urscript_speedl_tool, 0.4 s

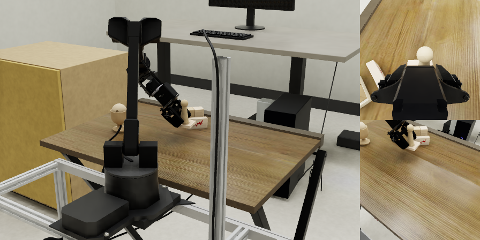R 3 394 1123, 68 68 -27, -38 1 -92, 45. Camera 449, 0 33 94, 100 0 0

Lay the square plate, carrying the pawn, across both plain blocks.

speedl(in_tool([0.019, -0.004, -0.012, 0.13, -0.01, -0.11]), a=5)
rq_move(90)
